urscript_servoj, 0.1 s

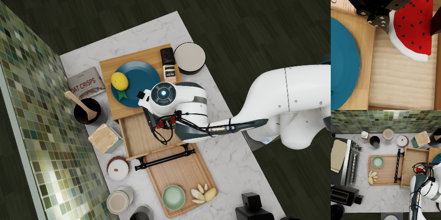R joints -32 -1 7 -122 -1 122 -21, 485 -230 200, -3 2 -100, 7 100 2, 69. Camera 551 -66 1127, -9 -21 -97, -92 39 1
servoj([-0.5610, -0.0195, 0.1252, -2.1363, -0.0143, 2.1300, -0.3717])
rq_move(59)

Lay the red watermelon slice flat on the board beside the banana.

servoj([-0.5228, -0.1035, 0.1701, -2.2388, -0.0096, 2.1818, -0.2487])
rq_move(173)
